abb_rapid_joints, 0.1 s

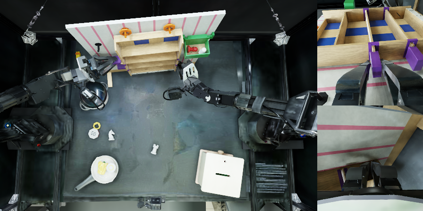R joints -23 8 42 -121 32 52, 265 -92 108, 71 52 -47, -39 -26 -88, 0. L joints 55 -10 57 -132 53 -121, 241 143 217, 30 -95 -6, -3 6 -100, 13. Camera 15 -2 855, 11 -1 -99, 0 -100 1
T_ROB_R: MoveAbsJ [-23.5,7.7,41.5,-120.7,31.7,52.1], vmax, fine, tool0;
T_ROB_R: g_MoveTo 0.0;
T_ROB_L: MoveAbsJ [54.5,-10.0,57.4,-132.3,53.2,-120.8], vmax, fine, tool0;
T_ROB_L: g_MoveTo 13.2;

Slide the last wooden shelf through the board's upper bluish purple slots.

T_ROB_R: MoveAbsJ [-23.3,9.4,42.0,-120.4,31.9,52.6], vmax, fine, tool0;
T_ROB_L: MoveAbsJ [53.3,-9.0,55.9,-132.7,52.5,-120.1], vmax, fine, tool0;
T_ROB_L: g_MoveTo 0.0;
